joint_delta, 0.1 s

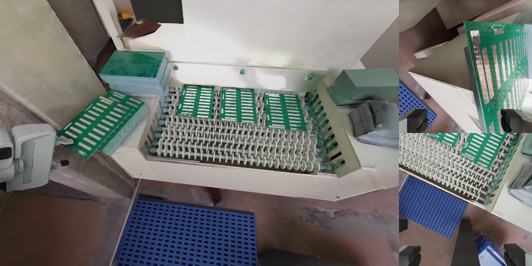R joints 0 -38 0 -159 0 121 44, 331 -471 354, 0 0 -100, 3 -100 0, 78. L joints 1 42 -19 -105 -81 155 82, 650 257 127, 32 -66 -67, 31 -60 74, 69. Camera 327 -62 569, 50 -16 -85, -32 -95 -1

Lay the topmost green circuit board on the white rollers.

L587506440479337403699495
